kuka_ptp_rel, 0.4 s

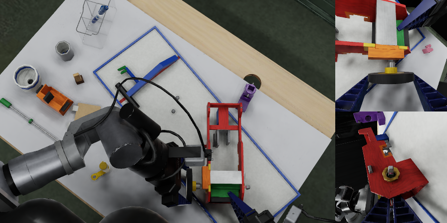R joints -27 -37 68 -48 0 -55 40, 297 -78 64, 37 88 -30, -28 -19 -94, 8. L joints -5 20 -25 -100 46 65 118, 256 20 60, 12 -62 -78, -77 -55 32, 84. Camera 146 -2 1197, 19 14 -97, 59 -81 0

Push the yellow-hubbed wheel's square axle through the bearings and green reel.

R: GRIP(0.0)
L: PTP_REL {A1 -2.40, A2 0.51, A3 -2.28, A4 1.37, A5 0.11, A6 -1.48, A7 -2.38}
L: GRIP(43.4)
